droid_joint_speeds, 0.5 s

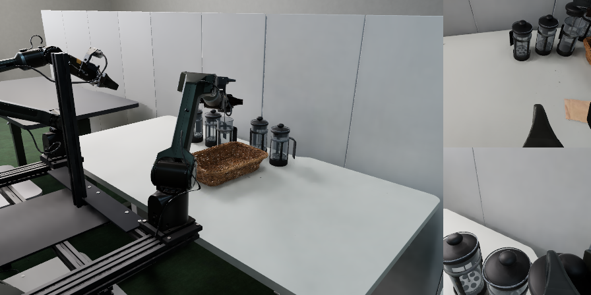R joints 34 133 -101 0 -15 -4, 565 60 216, 81 54 -24, 56 -83 -1, 25. L joints -7 24 -29 -3 41 3, 195 279 301, 84 -14 -53, -17 -98 -1, 42. Camera -487 -923 558, 68 64 -35, 69 -72 1

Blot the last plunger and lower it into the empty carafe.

[-0.01, 0.17, 0.18, 0.00, -0.47, 0.00, 1.00, 0.00, 0.00, 0.00, 0.00, 0.00, 0.00, 0.57]
